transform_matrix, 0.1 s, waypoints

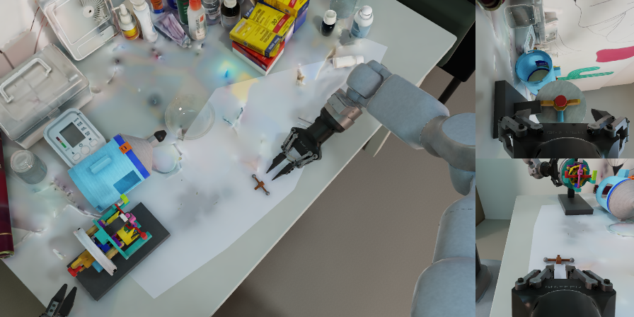R 430 -297 21, -1 88 -47, 100 1 0, 19. L 456 191 118, 53 -84 5, -13 -2 99, 101. Camera 126 24 1280, 28 -21 -94, -59 -81 0
right matrix: -0.008 1.000 -0.007 0.430 0.474 0.010 0.881 -0.297 0.881 0.004 -0.474 0.021; gripper: 0.019
left matrix: 0.837 -0.126 0.533 0.456 0.535 -0.020 -0.845 0.191 0.117 0.992 0.051 0.118; gripper: 0.101

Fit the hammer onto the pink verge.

right matrix: -0.006 1.000 -0.023 0.430 0.474 0.023 0.880 -0.289 0.881 -0.005 -0.474 0.019; gripper: 0.018
left matrix: 0.835 -0.132 0.534 0.456 0.537 -0.014 -0.843 0.191 0.119 0.991 0.059 0.118; gripper: 0.102
